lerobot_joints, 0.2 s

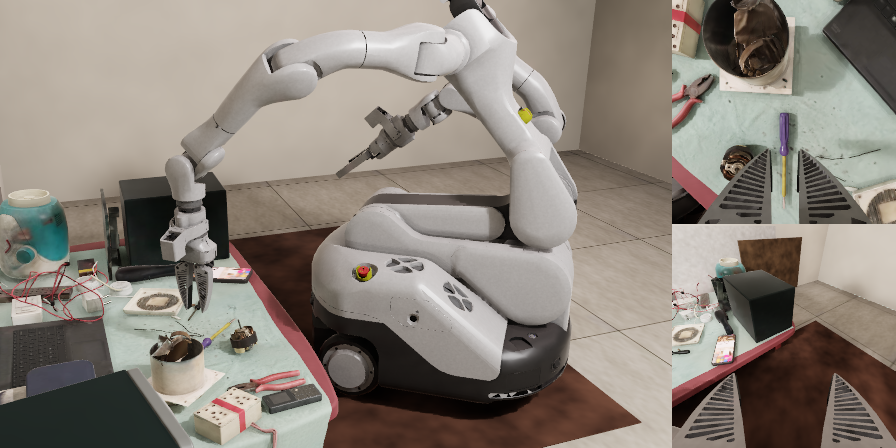R joints -105 0 13 -168 5 -61 6, 348 -283 295, 79 -3 -62, -1 -100 3, 119. L joints -48 42 151 -68 143 -1 44, 517 397 131, 0 0 -100, 100 -10 0, 34. Base. Camera -269 1819 913, 28 -90 -34, -96 -30 0
{"right_j1.pos": -105.0, "right_j2.pos": 0.2, "right_j3.pos": 12.8, "right_j4.pos": -167.6, "right_j5.pos": 5.0, "right_j6.pos": -60.6, "right_j7.pos": 6.2, "right_grip.pos": 99, "left_j1.pos": -48.1, "left_j2.pos": 42.1, "left_j3.pos": 151.0, "left_j4.pos": -67.9, "left_j5.pos": 143.3, "left_j6.pos": -0.6, "left_j7.pos": 43.7, "left_grip.pos": 29, "forward.pos": 0.0, "left.pos": 0.0, "turn_left.pos": 0.0}

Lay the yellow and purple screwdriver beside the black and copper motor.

{"right_j1.pos": -105.0, "right_j2.pos": 0.2, "right_j3.pos": 12.8, "right_j4.pos": -167.6, "right_j5.pos": 5.0, "right_j6.pos": -60.6, "right_j7.pos": 6.2, "right_grip.pos": 99, "left_j1.pos": -48.3, "left_j2.pos": 42.1, "left_j3.pos": 151.0, "left_j4.pos": -68.0, "left_j5.pos": 143.3, "left_j6.pos": -0.6, "left_j7.pos": 43.7, "left_grip.pos": 30, "forward.pos": 0.0, "left.pos": 0.0, "turn_left.pos": 0.0}
